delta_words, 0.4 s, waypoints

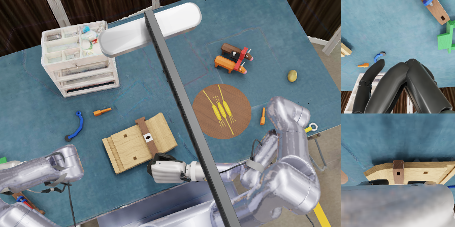R -39 1177 283, -23 81 54, -92 0 -39, 34, tips -14 96 116, -32 119 142, -31 74 86, -43 74 67, -58 71 57. L -444 1093 213, 8 90 42, -100 9 -1, 44, tips 23 92 123, 45 124 144, 34 77 77, 47 83 63, 62 81 51. Camera 1262, 0 94 35, 100 0 0

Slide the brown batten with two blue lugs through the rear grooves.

R tipaway 0 close 2t500500500i500501500m500500500 L left 14 down 15 near 31 tipnear 1 ccw 17 tipleft 1 open 6t500501499i500500500
